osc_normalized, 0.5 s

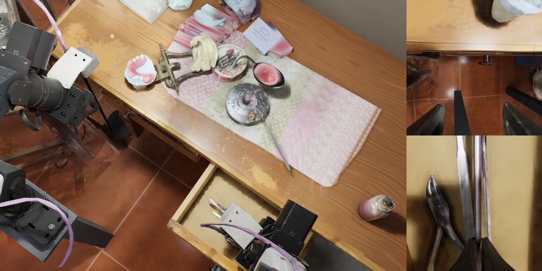R 206 -189 -57, 18 17 -97, 98 -9 17, 5. L 222 240 58, 37 -17 -91, 0 -98 19, 50. Camera 92 -133 887, 24 16 -96, 56 -83 0

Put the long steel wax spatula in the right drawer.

[0.001, 0.001, -0.070, -0.011, -0.005, 0.009, 1.00, 0.000, 0.000, 0.000, 0.000, 0.000, 0.000, -0.13]
